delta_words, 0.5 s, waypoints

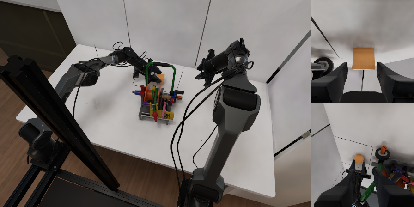R 196 612 592, -38 85 37, -20 32 -93, 37. L 21 762 710, 75 66 -5, 6 1 100, 57. Camera 799, 0 82 57, 100 0 0

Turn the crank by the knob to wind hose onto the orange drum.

R right 0 open 1 L right 3 down 4 near 1 tipaway 0 close 4
